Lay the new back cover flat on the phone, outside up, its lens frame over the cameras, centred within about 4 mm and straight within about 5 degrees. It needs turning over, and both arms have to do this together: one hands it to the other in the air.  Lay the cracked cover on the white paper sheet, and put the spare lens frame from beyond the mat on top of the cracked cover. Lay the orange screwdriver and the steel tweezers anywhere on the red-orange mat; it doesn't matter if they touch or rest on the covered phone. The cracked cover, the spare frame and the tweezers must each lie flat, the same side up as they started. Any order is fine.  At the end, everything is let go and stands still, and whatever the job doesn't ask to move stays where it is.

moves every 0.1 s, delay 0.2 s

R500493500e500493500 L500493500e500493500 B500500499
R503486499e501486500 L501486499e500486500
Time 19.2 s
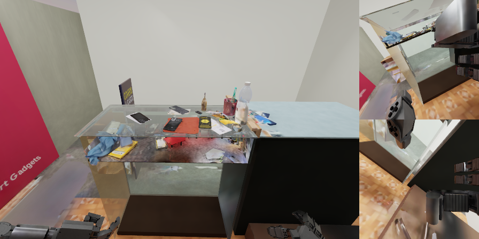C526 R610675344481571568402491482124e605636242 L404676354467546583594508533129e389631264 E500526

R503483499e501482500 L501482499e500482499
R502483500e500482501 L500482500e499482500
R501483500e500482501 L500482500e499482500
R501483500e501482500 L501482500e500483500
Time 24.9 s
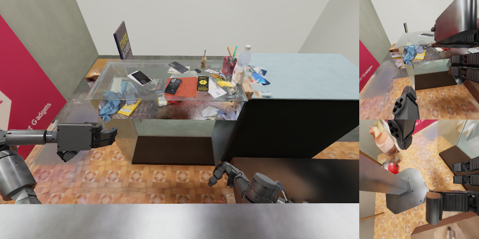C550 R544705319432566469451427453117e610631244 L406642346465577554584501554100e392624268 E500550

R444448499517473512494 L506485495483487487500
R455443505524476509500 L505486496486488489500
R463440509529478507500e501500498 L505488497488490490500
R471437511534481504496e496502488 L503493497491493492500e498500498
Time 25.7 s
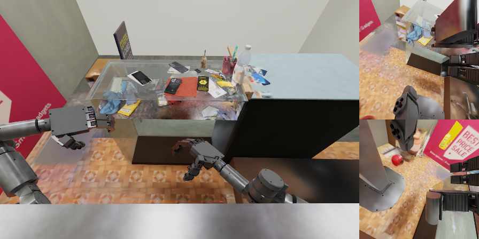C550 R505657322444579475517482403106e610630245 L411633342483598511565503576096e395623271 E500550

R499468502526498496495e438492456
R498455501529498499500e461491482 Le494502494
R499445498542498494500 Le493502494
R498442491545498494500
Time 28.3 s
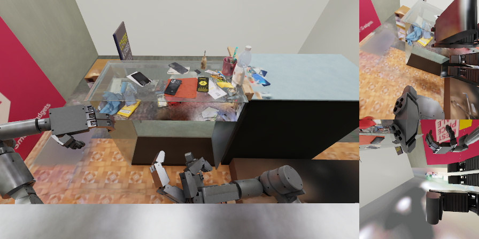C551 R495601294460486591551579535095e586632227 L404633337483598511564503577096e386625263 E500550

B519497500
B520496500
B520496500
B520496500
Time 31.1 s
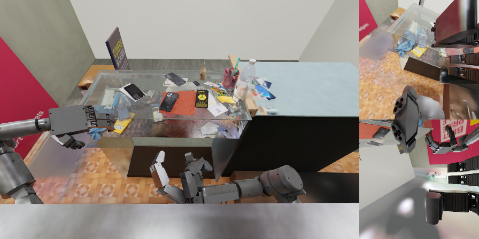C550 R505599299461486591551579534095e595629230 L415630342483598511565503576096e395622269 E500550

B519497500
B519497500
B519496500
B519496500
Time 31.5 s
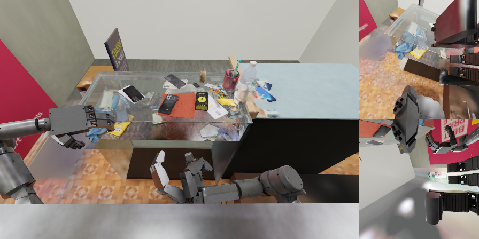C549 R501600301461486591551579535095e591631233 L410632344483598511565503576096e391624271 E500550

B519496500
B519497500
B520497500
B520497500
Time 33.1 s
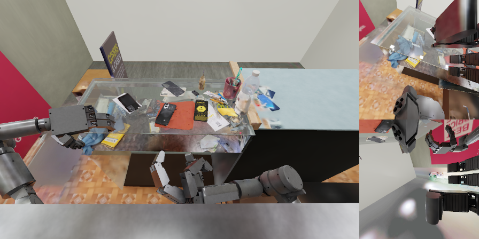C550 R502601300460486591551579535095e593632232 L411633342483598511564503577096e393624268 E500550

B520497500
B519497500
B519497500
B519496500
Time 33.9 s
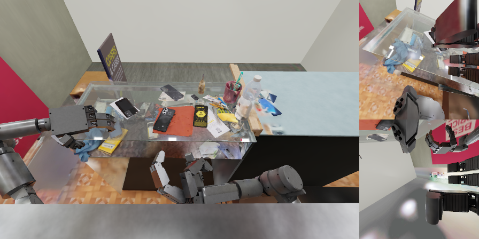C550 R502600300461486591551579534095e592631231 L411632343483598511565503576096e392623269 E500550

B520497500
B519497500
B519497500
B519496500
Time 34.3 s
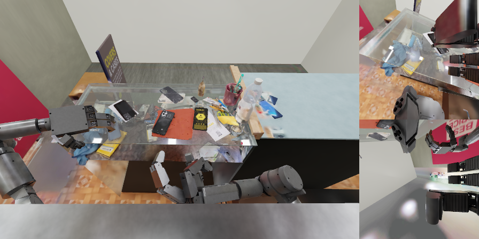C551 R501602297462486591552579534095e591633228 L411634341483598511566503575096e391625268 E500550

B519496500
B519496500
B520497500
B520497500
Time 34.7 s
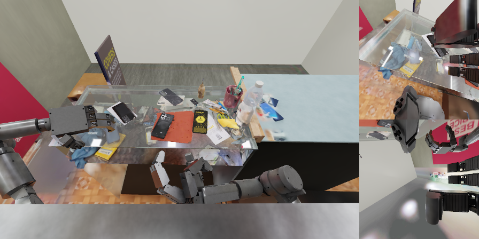C550 R501600301462486591552579534095e591630231 L411632345483598511566503575096e392623271 E500550

B520497500
B519497500
B519496500
B519496500
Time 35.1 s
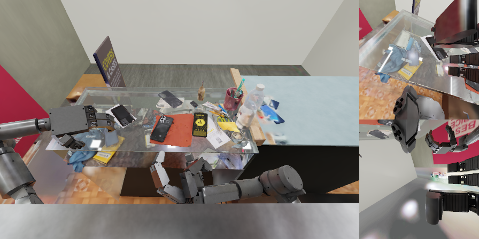C549 R502596302459486590551579535095e594627235 L411628344483598511563503577096e394620270 E500550

B519496500
B520497500
B520497500
B520497500
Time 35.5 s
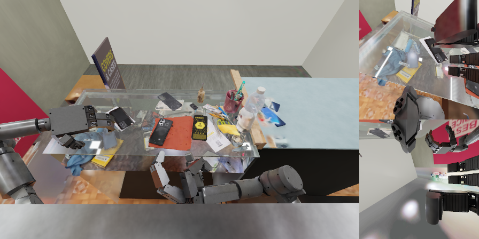C550 R500606298460486591551579535095e591637229 L409638340483598511564503576096e391629266 E500550

B519497500
B519496500
B519496500
B519496500
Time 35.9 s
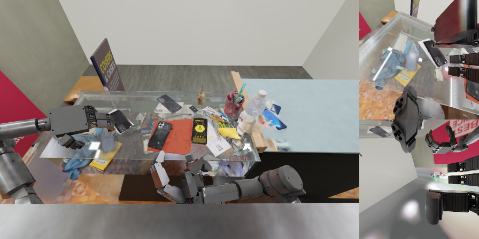C550 R501601297461486591551579534095e591632228 L411633340483598511565503576096e392625267 E500550

B520497500
B520497500
B520497500
B519497500
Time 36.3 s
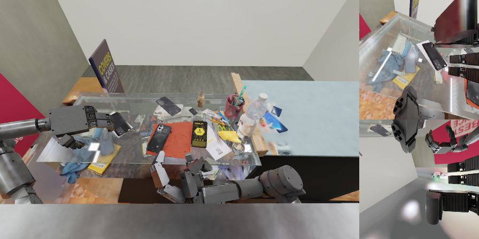C550 R500599299461486591551579535095e591630231 L410631342483598511565503576096e391623268 E500550

B519496500
B519496500
B519496500
B519497500
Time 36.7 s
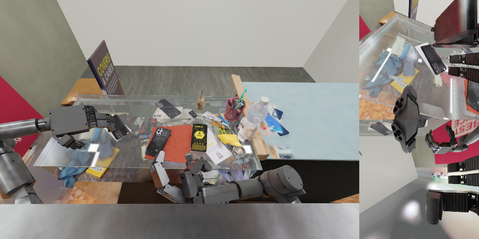C550 R502602303461486591551579535095e593633234 L412634346483598511565503576096e393626272 E500550

B519497500
B519497500
B520497500
B520496500
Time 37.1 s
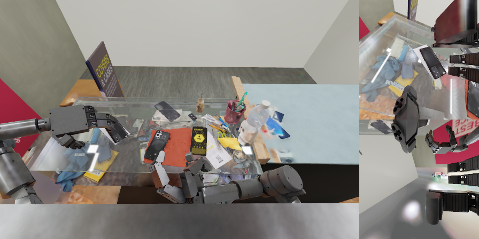C549 R498598300461486591551579534095e589629231 L408630343483598511565503576096e389622269 E500550

B520496500
B520496500
B519497500
B519497500
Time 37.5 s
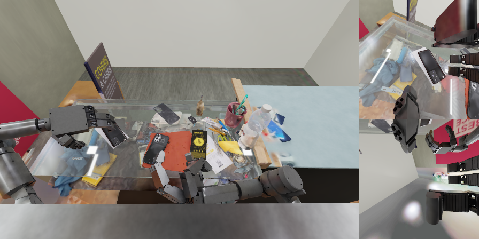C550 R503600301460486590551579535095e595630234 L412631343483598511564503577096e395623269 E500550

B519497500
B519497500
B519496500
B520496500
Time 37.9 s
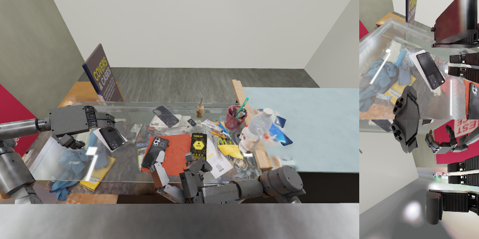C551 R502601300461486591551579534095e593632231 L412633343483598511565503576096e393624269 E500550

B520496500
B520497500
B519497500
B519497500
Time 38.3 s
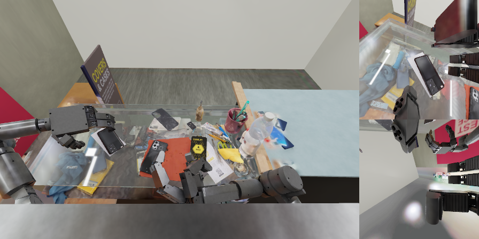C551 R501604296461486591551579535095e591635228 L410636339483598511565503576096e392628265 E500550

B519497500
B519497500
B520496500
B520496500
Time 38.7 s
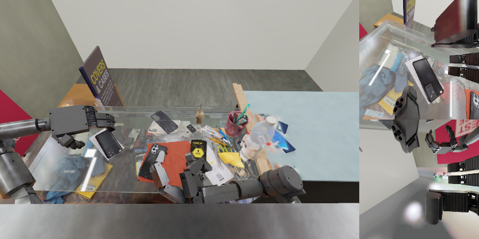C550 R501599299461486591551579534095e591629230 L410631342483598511565503576096e391622269 E500550

B520496500
B514497500
B509498500
hold
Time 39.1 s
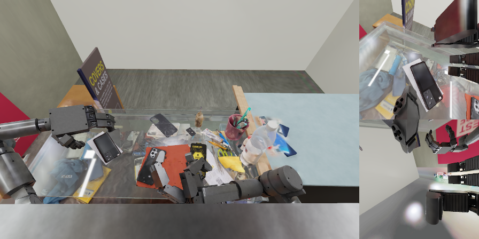C549 R503596298460486591551579535095e594626230 L412627341483598511564503577096e394619267 E500550

hold
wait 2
L500506500
L500513501
L501524502500499499494
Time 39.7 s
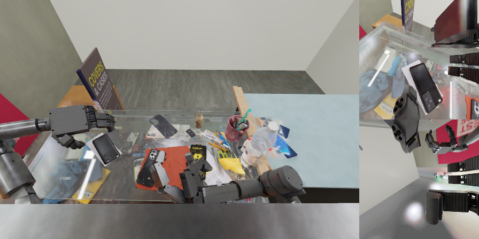C550 R501598299460486591551579535095e592629232 L410630342483598511564503577096e392622267 E500550

L501532502501499499494
L501533501
L501532501
L501523500
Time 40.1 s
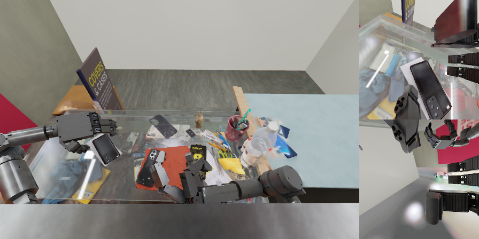C550 R501598299460486591551579535095e592629232 L410641343483598513564501577090e393623263 E500550

L501514500
L501508500500500500495
L501504500500500500495
L500503500500500500496
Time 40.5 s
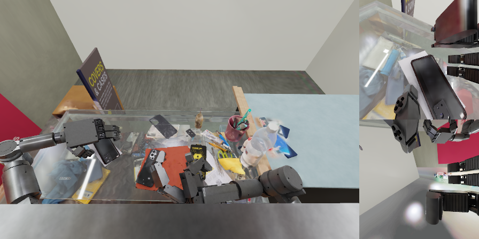C550 R501598299460486591551579535095e592629232 L410650343483598512564501577087e394624261 E500550

L500502500500500500495
L500501500500500500496
hold
L499501500
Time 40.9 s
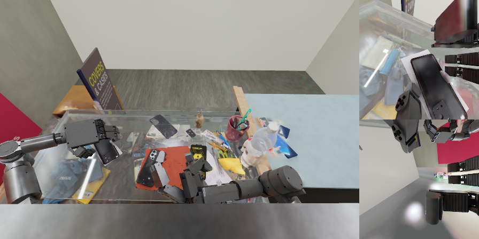C550 R501598299460486591551579535095e592629232 L410651343484598512564501577076e394624261 E500550

hold
L500501500500500500488
L500501500500500501488
L500501500499500501506
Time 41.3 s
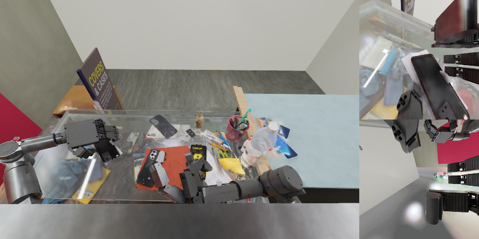C550 R501598299460486591551579535095e592629232 L411651343484598512564500577064e394624261 E500550

hold
hold
hold
L500498500
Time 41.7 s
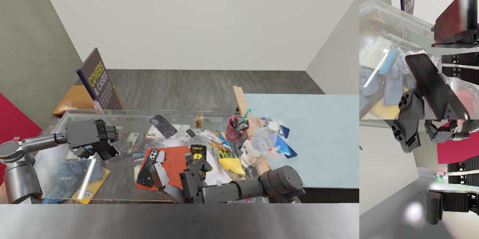C550 R501598299460486591551579535095e592629232 L411651343484598512564501577059e394624261 E500550

L500496500
L500489500
L500482500
L500476500
L500473501
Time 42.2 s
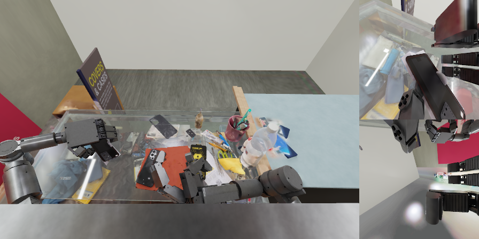C550 R501598299460486591551579535095e592629232 L411649342483598511564502577059e394624261 E500550

L500479501
L500484501
L500491500
L500497500
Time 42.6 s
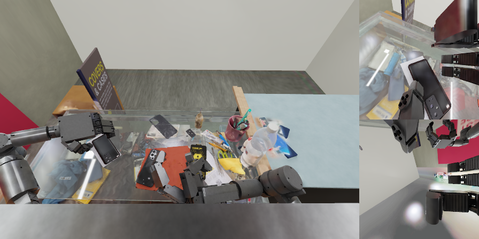C550 R501598299460486591551579535095e592629232 L411640342483598511564502577059e394623264 E500550

hold
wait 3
L500502500500500500506
L499504501500500500506
L499508501500499500516
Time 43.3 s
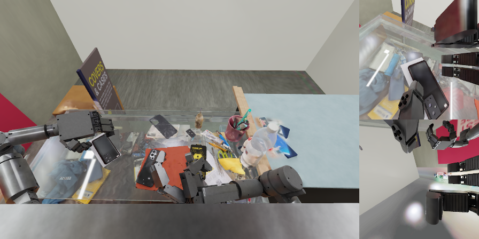C550 R501598299460486591551579535095e592629232 L411638343483598511564502577060e393623264 E500550

L500511501500498500514
L500515500500499499516
L500517500500499499511
L500515499499499500506
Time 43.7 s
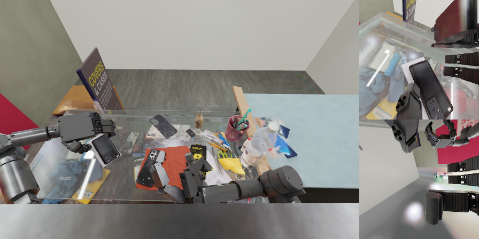C550 R501598299460486591551579535095e592629232 L410642343483598512562502578078e394624263 E500550

L500512500
L500508500
L500505500
L500502500
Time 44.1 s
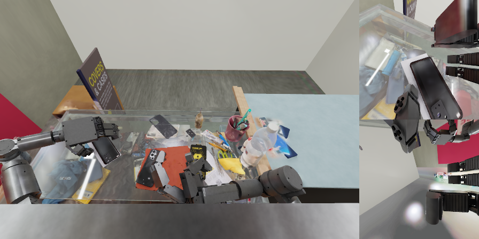C550 R501598299460486591551579535095e592629232 L410648343483598511562502579086e394624261 E500550

hold
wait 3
L501501500
L501502500
L501503500
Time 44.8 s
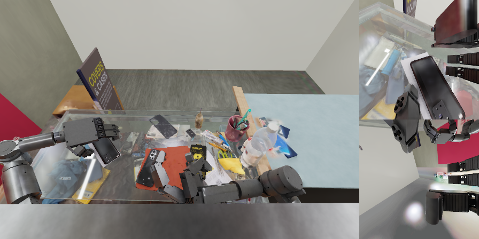C550 R501598299460486591551579535095e592629232 L410649343483598511562502579086e394624261 E500550

L501504500
L501504500500500500491
L501504500501501500491
L501503500501501500495
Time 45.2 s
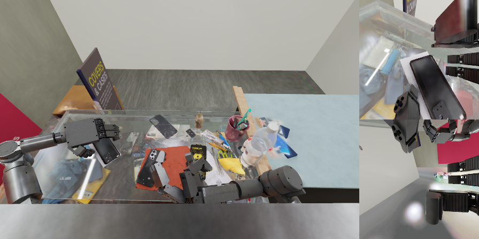C550 R501598299460486591551579535095e592629232 L410650343483598511562502579083e395625261 E500550

L500502500500500500495
L501503498
hold
L500500500499500501483
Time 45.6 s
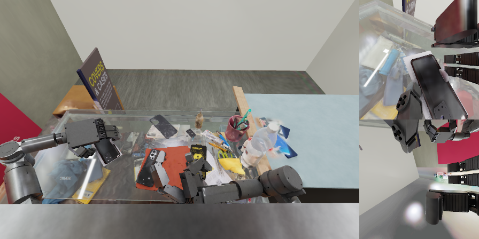C550 R501598299460486591551579535095e592629232 L411651344484598512562500578072e395625260 E500550

L499500500499500501483
L499501500500500500506
L500501499500500500507
L500501499500500500507
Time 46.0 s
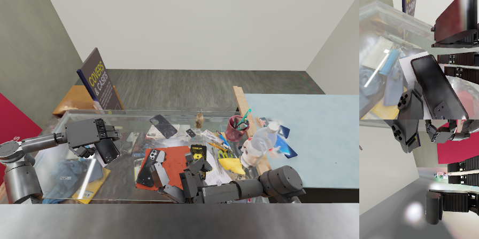C550 R501598299460486591551579535095e592629232 L411651344483598512562501578058e395625260 E500550

L500501500500500500506
L500501500499500500507
L500501499499500500507
L500500499500500500507
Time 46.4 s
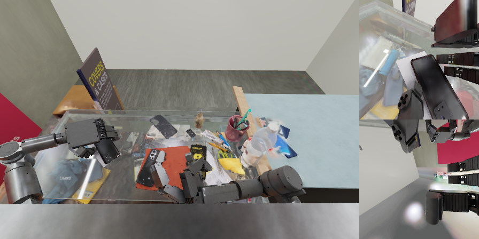C550 R501598299460486591551579535095e592629232 L411651344484598513562500578058e395625260 E500550

L500500500500500500507
L500501500500500501507
L500501499500500501507
L500501499499500500507
L500501500499500500507
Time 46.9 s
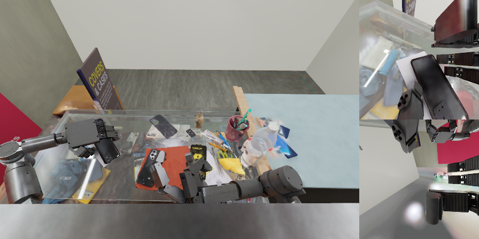C550 R501598299460486591551579535095e592629232 L411651344483598513562500578058e395625260 E500550

L499500500500500500507
L499500499500500500507
L500501499500500500507
L500500500500500500507
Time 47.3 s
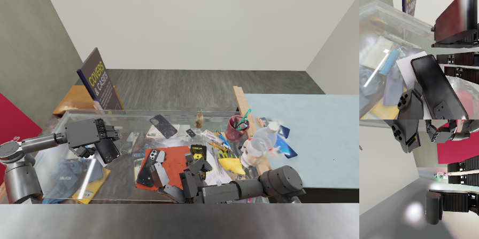C550 R501598299460486591551579535095e592629232 L411651344484598512562500578058e395625260 E500550

L500498500499500500507
L500490499499500500507
L500483500500500501507
L500478501501500501507
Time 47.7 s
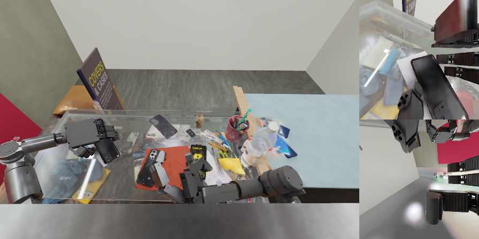C550 R501598299460486591551579535095e592629232 L411650343484598511562501578056e395625261 E500550

L500475500500500500506
L500478500500500500506
L499483501501500500506
L499491501501500500505
